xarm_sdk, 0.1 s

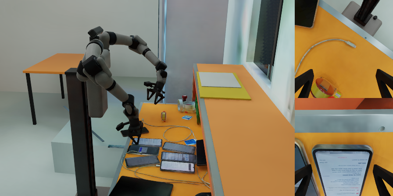R 277 -252 23, 18 0 -98, 2 100 0, 89. L 329 80 137, -41 -29 -87, -59 81 1, 89. Camera 482 -1755 828, -9 93 -34, 100 10 0
right.set_servo_cartesian([277.2, -251.7, 23.2, -180.0, 10.3, 178.9])
right.set_gripper_position(837)
left.set_servo_cartesian([329.0, 80.1, 137.2, 179.6, -30.0, -143.7])
left.set_gripper_position(843)

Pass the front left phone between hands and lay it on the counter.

right.set_servo_cartesian([275.4, -251.7, 17.4, -180.0, 10.3, 179.2])
right.set_gripper_position(850)
left.set_servo_cartesian([328.8, 80.3, 137.0, 179.6, -29.9, -143.7])
left.set_gripper_position(842)
